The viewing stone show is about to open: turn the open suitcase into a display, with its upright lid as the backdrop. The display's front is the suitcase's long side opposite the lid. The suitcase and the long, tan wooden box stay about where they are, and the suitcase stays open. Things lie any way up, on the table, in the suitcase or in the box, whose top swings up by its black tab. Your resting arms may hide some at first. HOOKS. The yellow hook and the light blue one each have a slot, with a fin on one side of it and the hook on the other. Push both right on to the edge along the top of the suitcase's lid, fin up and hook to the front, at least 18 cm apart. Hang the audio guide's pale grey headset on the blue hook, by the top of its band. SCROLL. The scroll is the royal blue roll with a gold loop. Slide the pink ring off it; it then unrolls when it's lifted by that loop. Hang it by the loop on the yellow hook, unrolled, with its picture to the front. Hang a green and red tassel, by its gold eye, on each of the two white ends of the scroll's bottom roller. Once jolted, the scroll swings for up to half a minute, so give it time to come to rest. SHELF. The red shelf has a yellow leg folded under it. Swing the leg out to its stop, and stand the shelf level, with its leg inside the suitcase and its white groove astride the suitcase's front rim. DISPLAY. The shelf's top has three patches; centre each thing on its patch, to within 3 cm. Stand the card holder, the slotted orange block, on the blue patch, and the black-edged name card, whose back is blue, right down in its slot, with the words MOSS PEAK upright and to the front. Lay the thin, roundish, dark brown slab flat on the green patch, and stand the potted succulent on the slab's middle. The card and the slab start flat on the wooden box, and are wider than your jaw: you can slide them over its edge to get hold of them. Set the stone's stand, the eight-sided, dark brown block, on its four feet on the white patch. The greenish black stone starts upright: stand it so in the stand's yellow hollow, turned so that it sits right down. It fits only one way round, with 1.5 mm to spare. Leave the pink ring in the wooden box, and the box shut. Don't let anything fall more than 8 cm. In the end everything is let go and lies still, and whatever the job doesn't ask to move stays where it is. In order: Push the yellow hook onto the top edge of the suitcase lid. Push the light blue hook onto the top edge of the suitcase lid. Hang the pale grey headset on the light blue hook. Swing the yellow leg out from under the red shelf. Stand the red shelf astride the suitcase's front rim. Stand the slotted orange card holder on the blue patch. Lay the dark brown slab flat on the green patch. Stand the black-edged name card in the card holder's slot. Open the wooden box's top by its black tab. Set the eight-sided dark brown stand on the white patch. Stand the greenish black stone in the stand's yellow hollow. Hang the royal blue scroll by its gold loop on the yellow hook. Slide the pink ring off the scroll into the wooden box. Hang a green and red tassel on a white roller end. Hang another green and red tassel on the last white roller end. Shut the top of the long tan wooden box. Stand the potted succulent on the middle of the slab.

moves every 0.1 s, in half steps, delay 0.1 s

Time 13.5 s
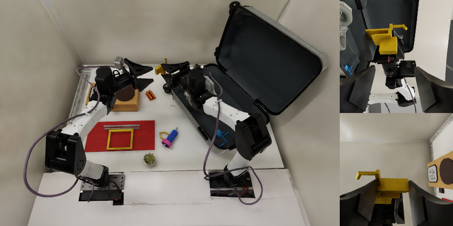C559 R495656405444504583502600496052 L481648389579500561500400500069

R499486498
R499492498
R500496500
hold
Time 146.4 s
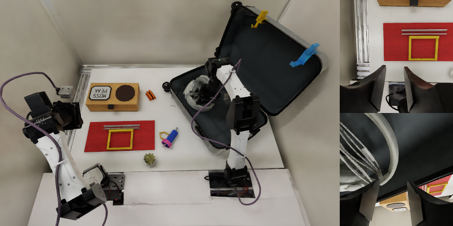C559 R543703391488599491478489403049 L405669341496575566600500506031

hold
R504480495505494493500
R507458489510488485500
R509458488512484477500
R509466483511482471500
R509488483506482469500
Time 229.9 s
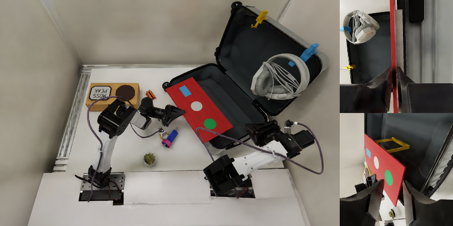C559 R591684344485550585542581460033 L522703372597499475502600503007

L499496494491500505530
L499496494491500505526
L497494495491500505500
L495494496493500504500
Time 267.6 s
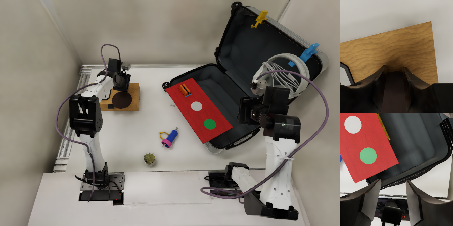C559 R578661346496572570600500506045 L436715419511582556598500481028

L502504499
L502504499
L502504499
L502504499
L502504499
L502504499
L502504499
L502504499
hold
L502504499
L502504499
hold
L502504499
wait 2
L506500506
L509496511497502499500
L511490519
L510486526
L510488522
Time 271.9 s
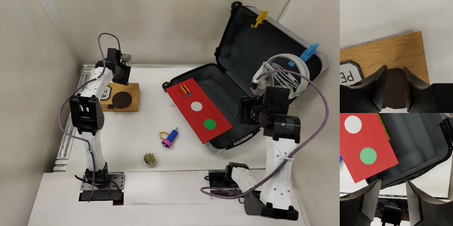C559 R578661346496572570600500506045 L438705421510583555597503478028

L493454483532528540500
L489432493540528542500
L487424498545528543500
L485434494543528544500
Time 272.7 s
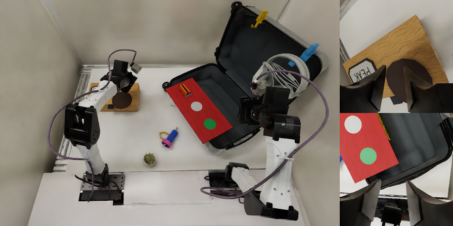C559 R578661346496572570600500506045 L438700414499571571579543458031

L481438479541522548500
L483438478542520550500
L482438473542518550500
L482440469542518550500
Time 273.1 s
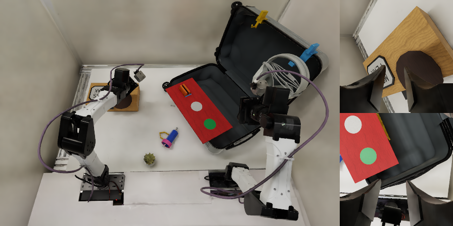C559 R578661346496572570600500506045 L438696408495560580562565456033

L479446463540516551505
L479448459540514551505
L481462454536514551500
L479476447533514550500
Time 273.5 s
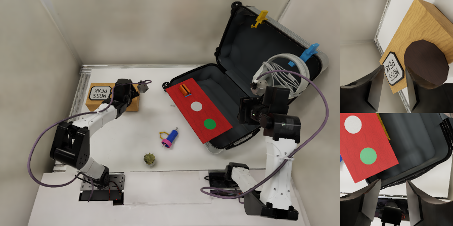C559 R578661346496572570600500506045 L437695401492548587541582459037

L480498445524514546500
L481516446517514543500
L484520452513512536500
L487520461510510529500
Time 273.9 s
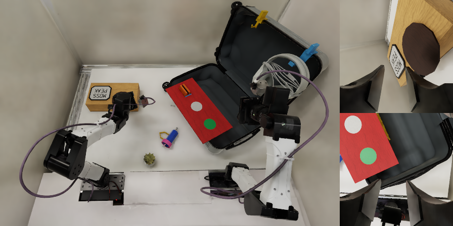C559 R578661346496572570600500506045 L436701392491543590519589459037

L488516470509508520500
L490508478508506514500
L491506480507504512500
L492506482505504509500
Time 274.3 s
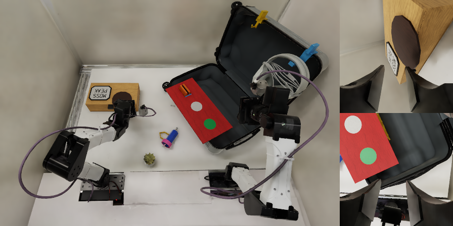C559 R578661346496572570600500506045 L435706388491544590509590457037

L493504483505502509500
L491506484504502507500
L491506484504502507500
L490508483504502507500
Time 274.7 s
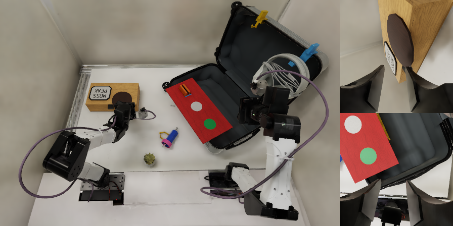C559 R578661346496572570600500506045 L435708387491544589506590456037

L492510482503502505500
L494506485503502505500
L494500490
L493496492506500503500
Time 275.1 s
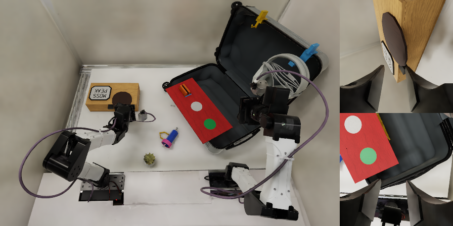C559 R578661346496572570600500506045 L435710386491545589505589455037

L493496492505500502500
L493498492
L493498492
L496492498
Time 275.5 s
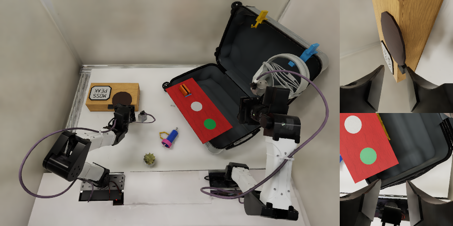C559 R578661346496572570600500506045 L434710385491545589504590456037

L497490499
L498492501
hold
hold
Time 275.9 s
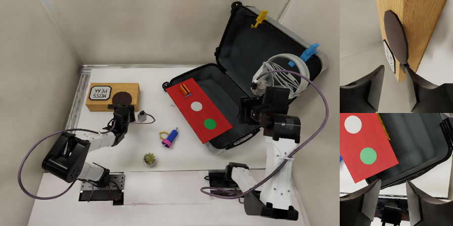C559 R578661346496572570600500506045 L434709385491542590504591458037

L499504498
L499504498
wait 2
L499512503
L497520506
L499530514498498501500
L500540521
L500536528
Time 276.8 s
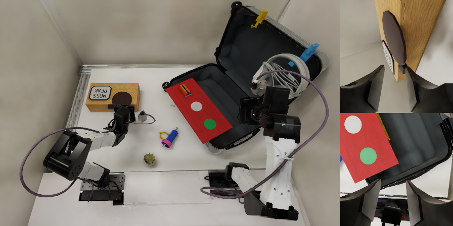C559 R578661346496572570600500506045 L434712386491543590503590457037

L498524533
L495512540
L497504548505500497500
L501494543507502496500
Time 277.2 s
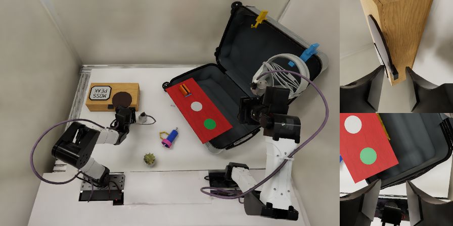C559 R578661346496572570600500506045 L433718388488545588502589455037

L506488535507502496500
L509478527507504496500
L508474523504504495500
L509462525504504495491
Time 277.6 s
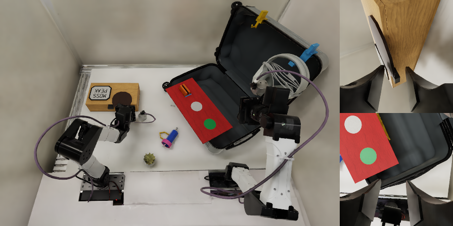C559 R578661346496572570600500506045 L433717390488544589503590456037

L507452524502504496491
L505442520502504496488
L504442519501502497494
L502448515499502498495
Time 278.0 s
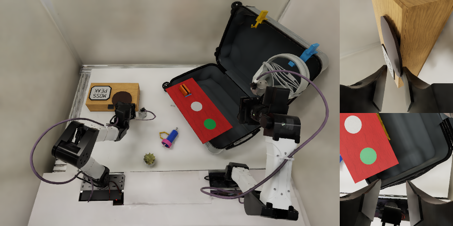C559 R578661346496572570600500506045 L433710392489541590504591459024

L502452515
L500468512
L501478511
L500488509
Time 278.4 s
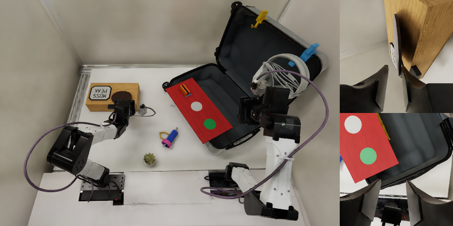C559 R578661346496572570600500506045 L433705392489542590504591459023

L501492511
L502486512501504497477
L503484514501504497477
L502484512501502497487
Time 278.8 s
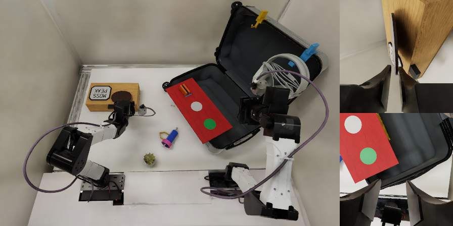C559 R578661346496572570600500506045 L433705393489542590503591458004

L504494507
hold
hold
hold
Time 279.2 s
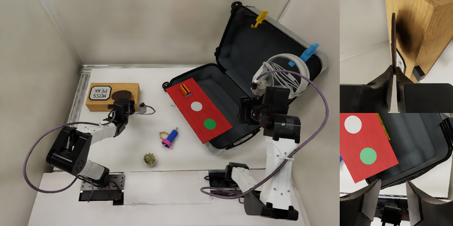C559 R578661346496572570600500506045 L433704394490543590503590457004

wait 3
L499482498
L499466498
L506442499502502499497
L513428499503504498497
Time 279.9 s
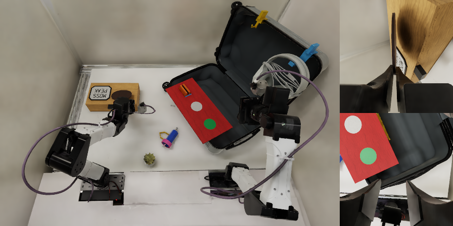C559 R578661346496572570600500506045 L434701394491543590503590457004

L538434499503514498497
L564450499502522499497
L567474497498522501497
L581484498498528501497
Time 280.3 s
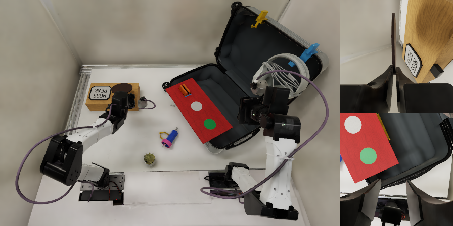C559 R578661346496572570600500506045 L440690394497540592503592460004

L584484498500528500497
L591480499504532500497
L598476499506532499497
L604478496506534499497
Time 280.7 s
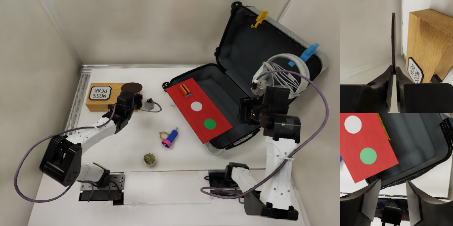C559 R578661346496572570600500506045 L452687394511539591498592461004

L604478496506534499497
L603480495506534499496
L603484492506534499496
L604484489508534498496
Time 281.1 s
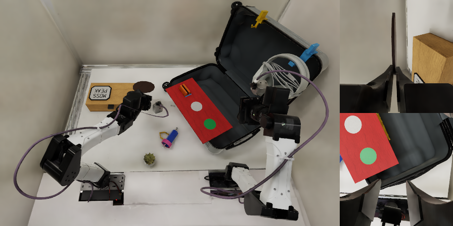C559 R578661346496572570600500506045 L466683392526537589493593463004

L605480487508534498496
L604478485510534497496
L606474484511534496496
L606476479511534496496
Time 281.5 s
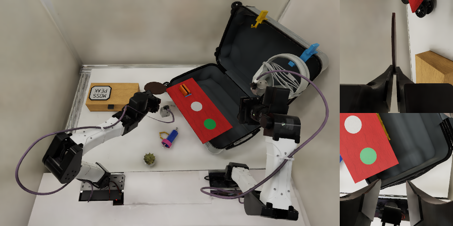C559 R578661346496572570600500506045 L480680389541535584489594467004

L605478475511534496496
L604478473511534496496
L604478469511534496496
L603480467510534497496
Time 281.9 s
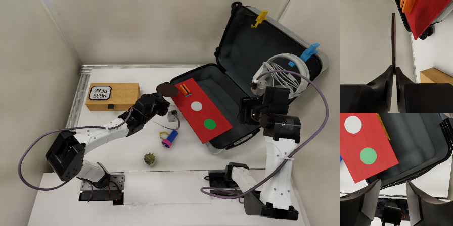C559 R578661346496572570600500506045 L494678385554532577485595471004

L604482464510532497496
L602486461510532497496
L602490456508534498496
L598494454508534498496
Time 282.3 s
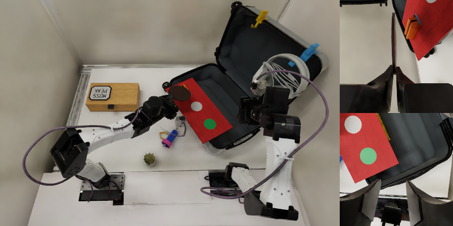C559 R578661346496572570600500506045 L508676378566531569481595476004

L596498450506534499496
L596502446506534499496
L595506444504532500496
L592512443505532502496
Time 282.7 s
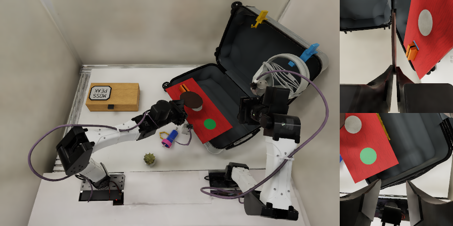C559 R578661346496572570600500506045 L521677370576531557477595479004

L588516441505532502496
L582518442504530502496
L565514456504524500496
L554510462504520500496
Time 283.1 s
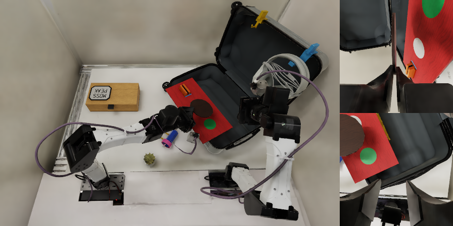C559 R578661346496572570600500506045 L532680362582533546471594483004

L548512466504518500496
L545512470503516501496
L543512471503516501496
L540512473503514501496
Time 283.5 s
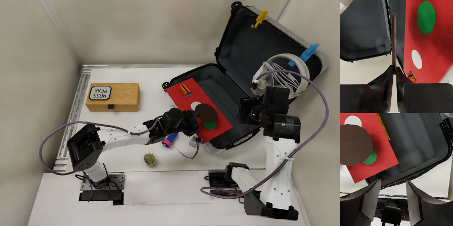C559 R578661346496572570600500506045 L536681359584534541469594485004

L534512474503512501496
L531514478503510501496
L529514479503510501497
L530514481503510501497
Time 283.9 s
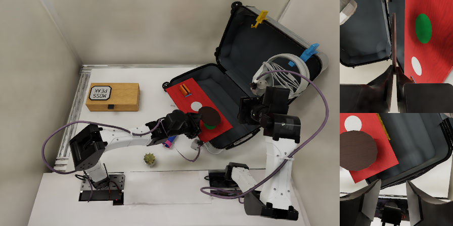C559 R578661346496572570600500506045 L539682356586535538468594486004

L529514482503510501496
L525510483502508499496
L521508488502506499497
L517506490502506499496
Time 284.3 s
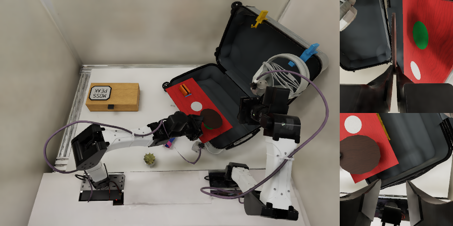C559 R578661346496572570600500506045 L540683354586536536467593487004

L517506493
L517508493
L517508493
L514506492
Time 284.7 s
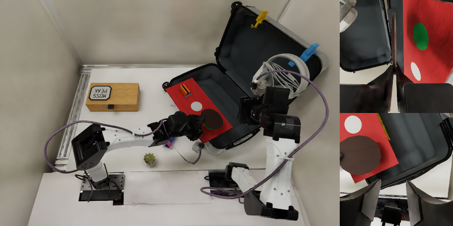C559 R578661346496572570600500506045 L541684354587536535467593487004

L509500495
L505492497
L504492500
L502494499
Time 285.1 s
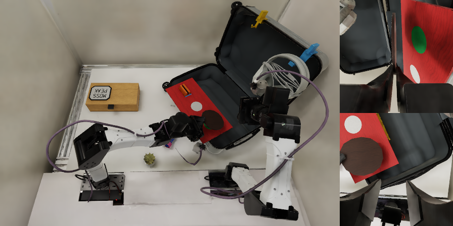C559 R578661346496572570600500506045 L542684353587535534467594488004

L500498500
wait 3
L498508501
L498514501
L496524505
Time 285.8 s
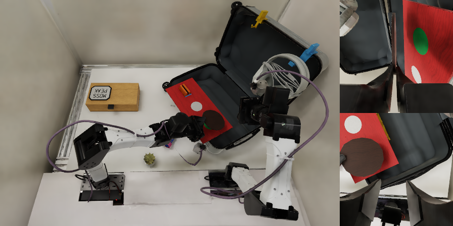C559 R578661346496572570600500506045 L543683353588534534468594488004

L493536508
L492550507
L487560505
L484566504497496506496
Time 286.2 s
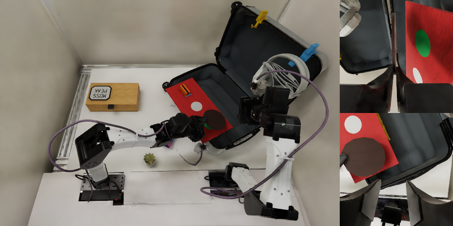C559 R578661346496572570600500506045 L544685353589532533469595489004

L485564506498496505496
L485548506
L485538506
L485528506498496504514
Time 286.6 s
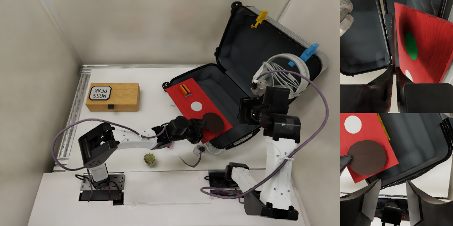C559 R578661346496572570600500506045 L544690353588533533469594489004

L485524506498496504513
L485526506498496505511
L482530505497496506500
L484528504497496506500
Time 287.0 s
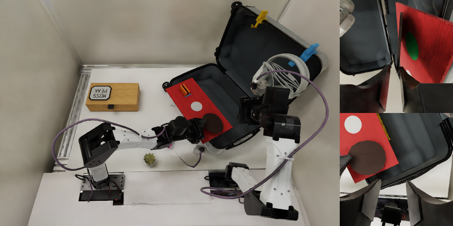C559 R578661346496572570600500506045 L543691353588532533469595489016

L487522505498496505500
L495510503496498509507
L501506497494500515507
L502506496490500527517
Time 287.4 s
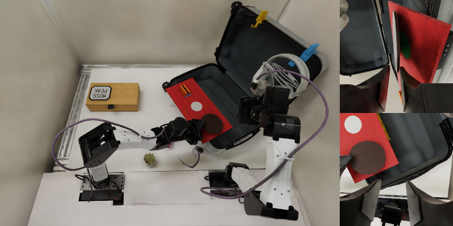C559 R578661346496572570600500506045 L542694353587536533466593488022

L507498496487500535513
L508494493486500540519
L501506490484500548511
L496526484480500555508
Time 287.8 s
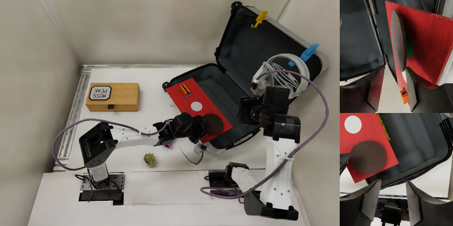C559 R578661346496572570600500506045 L544690354582548532455588483044

L491536480479502560500
L485536478483502547500
L482532476489502534500
L471524477494502522500
